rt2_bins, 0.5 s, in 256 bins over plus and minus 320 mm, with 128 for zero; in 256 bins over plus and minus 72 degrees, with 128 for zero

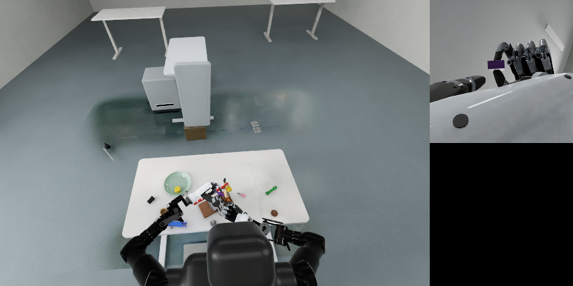R 359 -22 270, 51 40 76, 39 68 -62, 40, tips -27 113 187, -32 175 207, -38 125 157, -59 130 148, -79 136 140. L 381 -2 319, -32 -94 -10, 92 -33 22, 11, tips 10 122 196, 12 168 202, 23 127 151, 45 133 146, 66 138 140. Camera -45 34 1238, 65 -2 -76, -5 -100 -2

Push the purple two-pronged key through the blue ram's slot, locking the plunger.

0 128 128 128 128 128 128 136 128 128 128 128 128 128 128 128 128 128 128 128 128 128 128 128 128 125 128 128 128 255 128 128 128 128 128 128 128 128 128 128 128 128 128 128 128
